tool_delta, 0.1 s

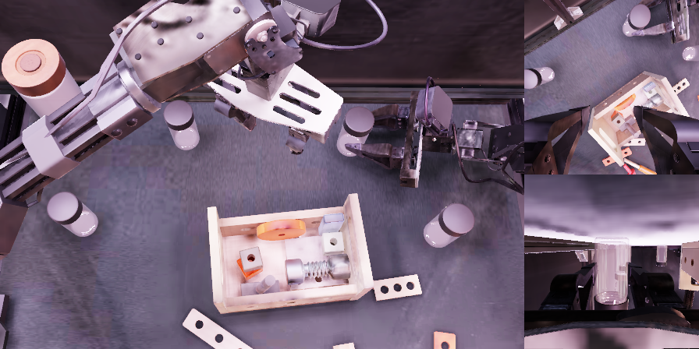R 145 708 346, -94 26 21, -22 0 -98, 35. L 10 519 255, 13 99 8, 86 -7 -50, 52. Camera 752, 0 93 36, 100 0 0

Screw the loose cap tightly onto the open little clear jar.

R500495500502499501465 L500500500500500500501
